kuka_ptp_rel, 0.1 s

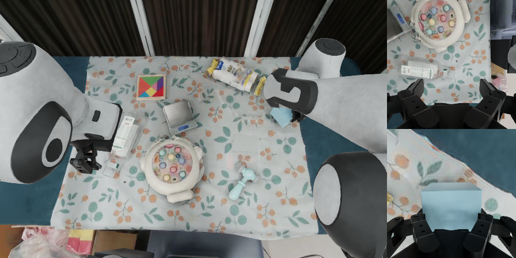R joints 3 28 -5 -114 3 141 2, 611 -266 74, 0 0 -100, -78 -63 0, 62. L joints 1 -42 -1 -154 0 112 46, 325 253 301, 0 1 -100, -100 0 0, 85. Camera 159 -7 857, 40 7 -91, 13 -99 -2

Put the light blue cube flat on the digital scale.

R: PTP_REL {A1 1.15, A2 -0.35, A3 0.20, A4 -0.15, A5 -0.17, A6 -0.20, A7 1.44}
R: GRIP(21.4)
